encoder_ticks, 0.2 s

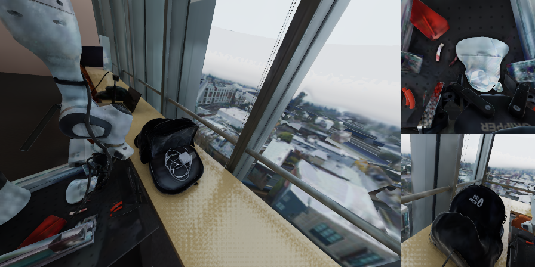R joints 9 12 -3 -166 2 155 1, 223 29 18, -37 -3 -93, -7 100 0, 88. Camera 315 -433 522, 60 63 -49, 78 -58 21
2154,2181,2019,161,2070,3815,2055,88

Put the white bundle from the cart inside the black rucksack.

2149,2202,2023,162,2074,3831,2041,87
